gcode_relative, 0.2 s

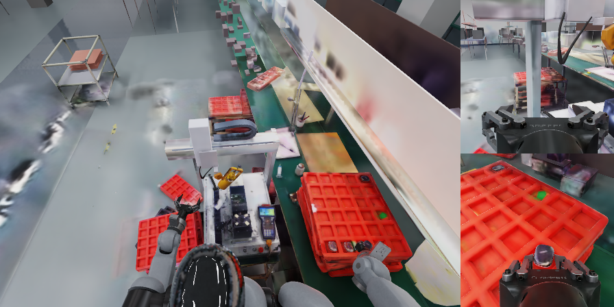R 257 -613 292, 51 -48 -72, -69 -73 0, 38. L 540 215 192, 95 -16 -26, -17 -99 0, 102. Camera -61 -50 1282, 64 4 -76, 3 -100 -2

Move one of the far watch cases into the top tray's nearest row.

T1 G91 G1 X0.6 Y0.0 Z-5.0 A0.0 B0.0 C0.0 S21.7
